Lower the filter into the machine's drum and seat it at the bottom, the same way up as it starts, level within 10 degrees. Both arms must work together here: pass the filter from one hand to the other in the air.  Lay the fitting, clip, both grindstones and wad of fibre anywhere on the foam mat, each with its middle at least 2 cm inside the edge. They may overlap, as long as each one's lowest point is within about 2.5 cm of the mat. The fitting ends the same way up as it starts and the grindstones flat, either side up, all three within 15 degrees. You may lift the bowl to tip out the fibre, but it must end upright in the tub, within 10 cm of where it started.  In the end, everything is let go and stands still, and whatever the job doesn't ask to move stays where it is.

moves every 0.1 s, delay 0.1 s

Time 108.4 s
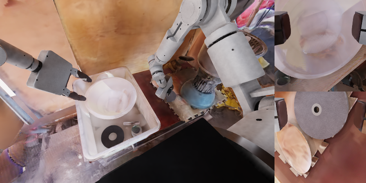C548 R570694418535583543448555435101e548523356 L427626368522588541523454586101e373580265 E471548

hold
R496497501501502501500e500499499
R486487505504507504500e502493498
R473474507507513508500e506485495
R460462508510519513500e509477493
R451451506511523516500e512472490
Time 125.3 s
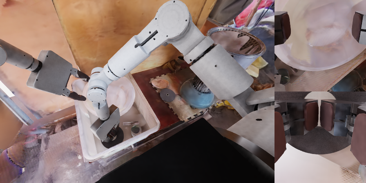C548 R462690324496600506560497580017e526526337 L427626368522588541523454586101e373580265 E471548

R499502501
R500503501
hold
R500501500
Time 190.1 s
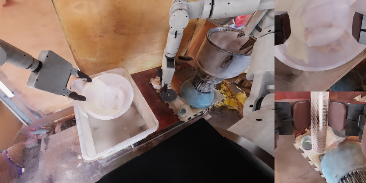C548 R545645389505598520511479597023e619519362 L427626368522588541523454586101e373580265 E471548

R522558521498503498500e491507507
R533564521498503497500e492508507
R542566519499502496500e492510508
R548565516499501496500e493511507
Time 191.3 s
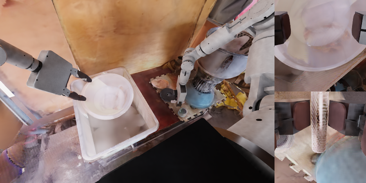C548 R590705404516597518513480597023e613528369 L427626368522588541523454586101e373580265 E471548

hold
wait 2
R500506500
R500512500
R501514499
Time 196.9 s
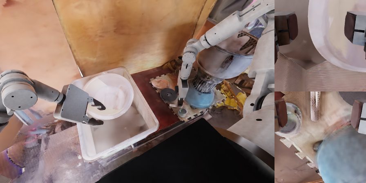C548 R588691401517597517513481597100e615518364 L447661345535591525506472596073e373601256 E471548

L505511504e512512499
L505510503e514513499
L506509503
L504508502
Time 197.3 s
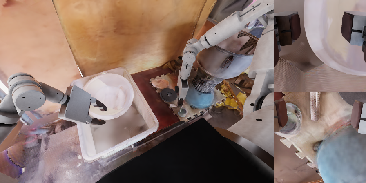C548 R588691401517597517513481597100e615518364 L449665347535591525506472596070e376604256 E471548

L502506501
L502504501
L501502501500500500463
L500501500500500500461e504505499
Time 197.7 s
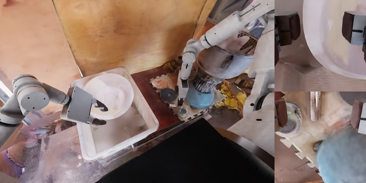C548 R588691401517597517513481597100e615518364 L450668348535591524506472596055e377605255 E471548

L501500500500499500506e504504499
hold
L500500499500500500506
L500500500500500500505
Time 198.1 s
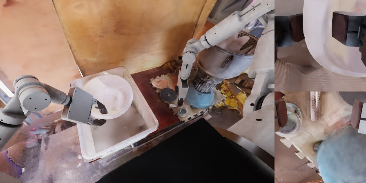C548 R588691401517597517513481597100e615518364 L450668347534591524506472596031e378606255 E471548

hold
L500500500500500500505
L500500500500500500505
L499500500500500500505
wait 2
L502497496499500499500
L504494492497500499500
L504493492496500499500
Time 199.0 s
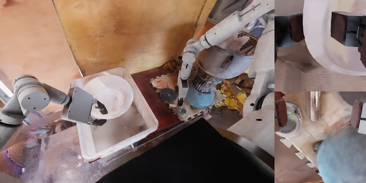C548 R588691401517597517513481597100e615518364 L451667346535591523505473596031e379606256 E471548

L503494492496500499500
L503493492497500499500
L504493491496500499500
L502496495
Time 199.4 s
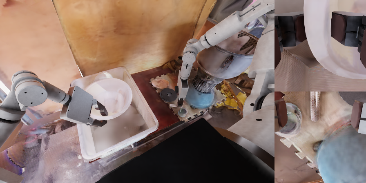C548 R588691401517597517513481597100e615518364 L452665342537591518505479598031e380604257 E471548

L501498500
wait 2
L500502500
L500505500
L501505500
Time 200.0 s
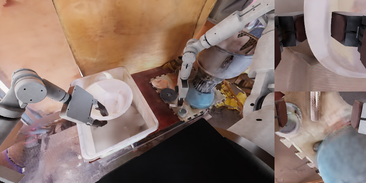C548 R588691401517597517513481597100e615518364 L453664342537591516505480598031e380603258 E471548

L501505500
L501503499500500500524
L500502497500500500524
L500501497500501500525
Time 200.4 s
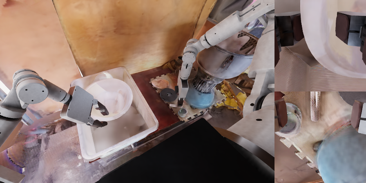C548 R588691401517597517513481597100e615518364 L453665342537591517505480598050e380603258 E471548

L500501497500501500523
L500501497500500500523
L500500498500500500518
L498496498500500500512
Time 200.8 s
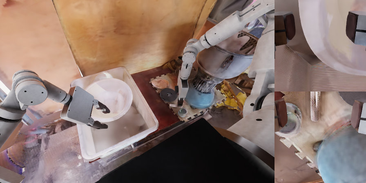C548 R588691401517597517513481597100e615518364 L454665341537591517505480598088e380604258 E471548

L496491498500500500508
L495489498500500500507
L495489497500500499509
L495487498
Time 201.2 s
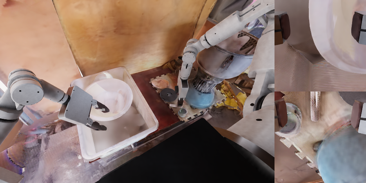C548 R588691401517597517513481597101e615518364 L453663340538591516505480598101e379603258 E471548

L495487498
L494487498e491490502
L494487499e490489502
L494488498
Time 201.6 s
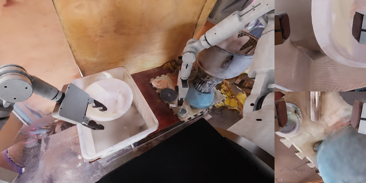C548 R588691401517597517513481597101e615518364 L450657339538591516505481598101e376600258 E471548

L495487498
L495487498
L494487498
L494487498
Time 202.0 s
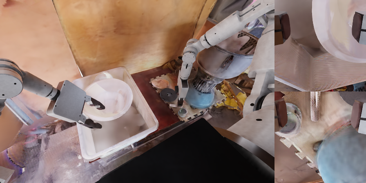C548 R588691401517597517513481597101e615518364 L448652338538591516505480598102e374597259 E471548

L496491499
L496491499e493491501
L495489498e491489501
L494488499
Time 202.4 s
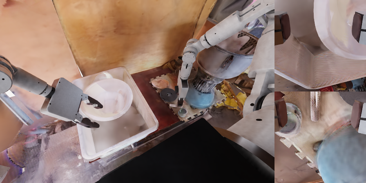C548 R588691401517597517513481597101e615518364 L446647337538591516505481598102e372594259 E471548

L497493499
hold
hold
hold
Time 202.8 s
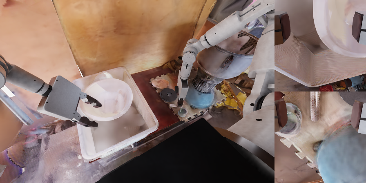C548 R588691401517597517513481597101e615518364 L445645337538591517505480598102e371592259 E471548

hold
hold
hold
hold
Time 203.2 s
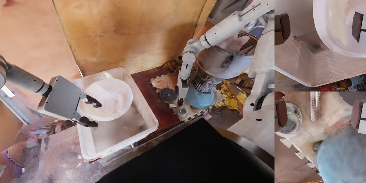C548 R588691401517597517513481597101e615518364 L445645337538591517505480598102e371592259 E471548

hold
hold
hold
hold
